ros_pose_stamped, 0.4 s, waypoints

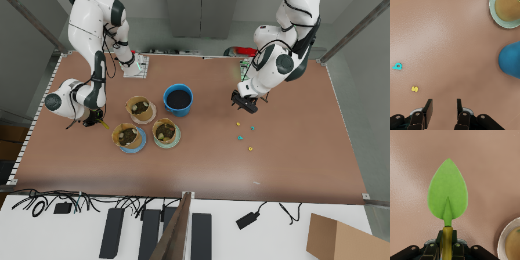R 538 -587 174, -17 -10 -98, -78 62 7, 17. L 478 261 312, -4 -21 -98, -49 -85 20, 39. Camera 875 27 1047, -31 0 -95, -3 100 1
right_pose: {position: {x: 0.5382, y: -0.5874, z: 0.1742}, orientation: {x: 0.434, y: -0.895, z: 0.009, w: 0.100}}
right_gripper: {position: 0.0167}
left_pose: {position: {x: 0.4778, y: 0.2614, z: 0.3116}, orientation: {x: 0.961, y: -0.256, z: 0.006, w: 0.106}}
left_gripper: {position: 0.0385}

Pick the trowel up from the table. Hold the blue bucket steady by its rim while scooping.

right_pose: {position: {x: 0.5500, y: -0.6574, z: 0.0936}, orientation: {x: 0.379, y: -0.909, z: 0.039, w: 0.170}}
right_gripper: {position: 0.0001}
left_pose: {position: {x: 0.4779, y: 0.2615, z: 0.3116}, orientation: {x: 0.961, y: -0.256, z: 0.006, w: 0.106}}
left_gripper: {position: 0.0384}
